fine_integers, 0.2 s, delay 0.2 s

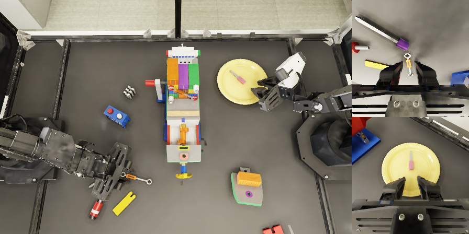R 200 -259 44, 57 50 -66, 66 -75 0, 30. L -83 159 14, -8 -24 -97, 93 -37 1, 27. Camera -119 9 684, 32 0 -95, -1 -100 -1
19979,-25944,4444,-24538,-9228,-11173,3004,-8256,15882,1398,24546,16708,-3096,2693

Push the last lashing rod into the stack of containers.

19979,-25956,4471,-24538,-9228,-11173,2960,-8247,16006,1360,24482,16651,-3087,0
